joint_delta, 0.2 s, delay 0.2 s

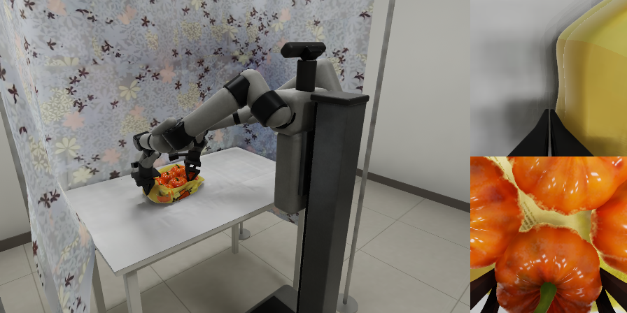R joints -53 -20 -63 -38 27 57 -23, 496 138 42, 11 21 -97, 88 -47 0, 77. L joints -37 45 -34 -72 70 66 10, 483 352 40, 17 -1 -99, -2 -100 0, 1. Camera -634 803 616, 72 -60 -34, -64 -77 0

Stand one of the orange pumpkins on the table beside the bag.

R441592489355602567530489 L500500500500500500500499
